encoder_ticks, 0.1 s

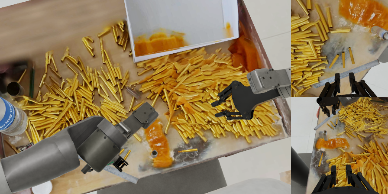R joints -6 60 -24 -99 24 -8 61, 269 -149 123, -1 87 -50, 100 2 0, 19. L joints -63 40 101 -116 -116 63 55, 240 113 49, -1 -1 -100, -87 -50 1, 18. Camera 152 57 993, 21 -6 -98, -28 -96 0
1978,2731,1776,919,2325,1953,2737,19,1333,2499,3198,726,725,2766,2669,18

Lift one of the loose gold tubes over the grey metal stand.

1975,2735,1778,922,2330,1948,2740,18,1306,2482,3242,739,746,2741,2640,18
